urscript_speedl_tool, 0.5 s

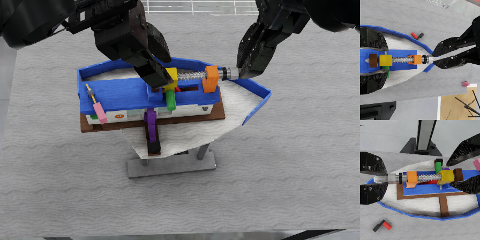R 160 570 353, -23 94 -26, -12 24 96, 12. L 25 548 334, 49 87 5, 11 -1 -99, 36. Camera 867, 8 91 40, 100 -8 0

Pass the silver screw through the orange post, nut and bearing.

speedl(in_tool([0.001, 0.001, -0.001, 0.00, 0.00, -0.01]), a=5) # right
rq_move(163) # right
speedl(in_tool([-0.001, 0.000, 0.001, 0.00, -0.01, 0.00]), a=5) # left
rq_move(164) # left
